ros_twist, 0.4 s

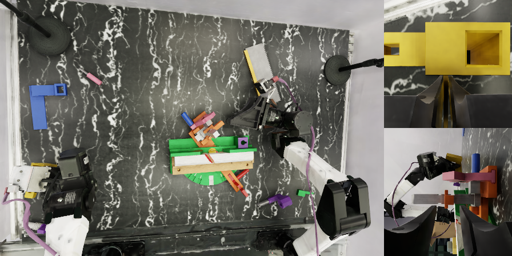R 446 -63 84, 20 98 -1, 1 -1 -100, 32. L 261 453 29, -2 76 -65, 96 -17 -23, 5. Camera 458 179 723, -6 -18 -98, 2 -98 18

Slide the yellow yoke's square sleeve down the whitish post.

right_twist: {linear: {x: 0.000, y: 0.000, z: 0.000}, angular: {x: 0.00, y: 0.00, z: 0.00}}
right_gripper: {position: 0.032}
left_twist: {linear: {x: 0.033, y: -0.064, z: -0.001}, angular: {x: 0.00, y: 0.01, z: -0.31}}
left_gripper: {position: 0.000}
